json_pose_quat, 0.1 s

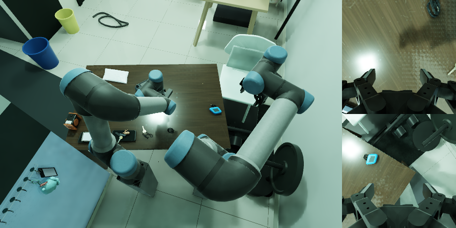R 320 -351 399, 0 -2 -100, -83 -55 1, 85. L 444 125 120, 0 0 -100, -89 46 0, 78. Camera -196 17 1172, 47 2 -88, 3 -100 -1
{"right": {"position": [0.320, -0.351, 0.399], "rotation": [0.008, 0.881, -0.473, 0.002], "gripper": 0.085}, "left": {"position": [0.444, 0.125, 0.120], "rotation": [0.000, -0.521, 0.854, -0.003], "gripper": 0.078}}

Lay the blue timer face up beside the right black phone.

{"left": {"position": [0.486, -0.013, 0.109], "rotation": [0.000, -0.452, 0.892, -0.002]}}
